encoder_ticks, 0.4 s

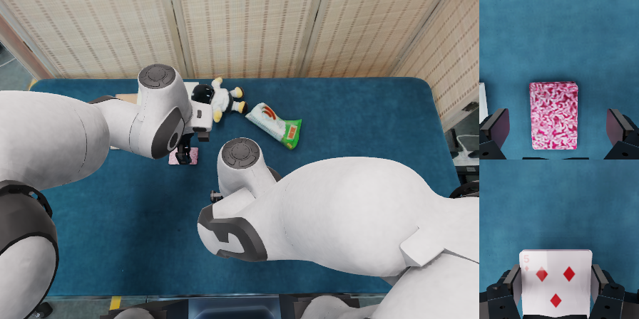R joints 20 3 14 -158 7 160 -15, 316 -30 60, -4 4 -100, -4 -100 -3, 54. L joints 3 14 -20 -136 7 150 28, 488 99 89, 1 -2 -100, -100 7 -1, 78. Camera 114 -30 875, 38 -2 -92, -6 -100 0
2278,2078,2207,247,2133,3868,1872,54,2087,2202,1822,497,2126,3754,2364,78

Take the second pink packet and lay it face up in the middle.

2290,2119,2194,239,2000,3927,1975,44,2081,2224,1833,522,2152,3735,2349,78
